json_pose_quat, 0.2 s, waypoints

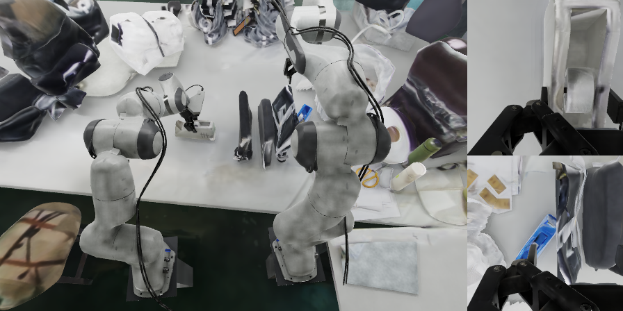R 543 -370 426, -15 -1 -99, 10 99 -3, 85. L 626 103 79, -9 -23 -97, -98 20 4, 61. Camera -182 -46 1159, 49 -3 -87, -9 -100 -2
{"right": {"position": [0.543, -0.370, 0.426], "rotation": [0.076, -0.052, -0.996, 0.010], "gripper": 0.085}, "left": {"position": [0.626, 0.103, 0.079], "rotation": [0.110, 0.629, -0.767, 0.061], "gripper": 0.061}}

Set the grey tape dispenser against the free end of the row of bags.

{"right": {"position": [0.522, -0.406, 0.437], "rotation": [0.005, -0.035, -0.999, 0.001]}, "left": {"position": [0.597, 0.063, 0.114], "rotation": [0.100, 0.665, -0.735, 0.085], "gripper": 0.021}}
